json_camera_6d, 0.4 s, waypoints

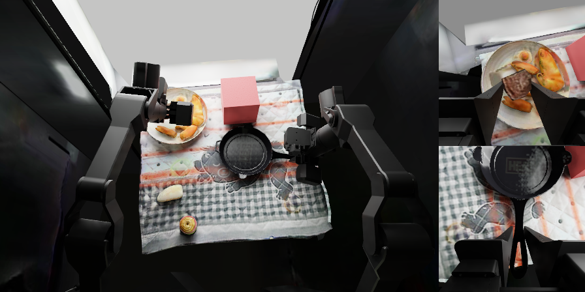R 204 30 785, -36 34 87, 12 -90 41, 17. L -157 -97 809, 7 -10 99, 99 11 -6, 42. Camera 765, -1 -41 -91
{"right": {"position": [0.204, 0.030, 0.785], "rotation": [-0.926, -0.253, -0.281, 0.123, -0.904, 0.408], "gripper": 0.017}, "left": {"position": [-0.157, -0.097, 0.809], "rotation": [0.099, -0.990, -0.103, 0.992, 0.106, -0.064], "gripper": 0.042}}

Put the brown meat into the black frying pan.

{"right": {"position": [0.204, 0.030, 0.785], "rotation": [-0.926, -0.253, -0.280, 0.123, -0.904, 0.408], "gripper": 0.000}, "left": {"position": [-0.039, -0.033, 0.758], "rotation": [0.236, -0.965, -0.114, 0.960, 0.249, -0.124], "gripper": 0.037}}
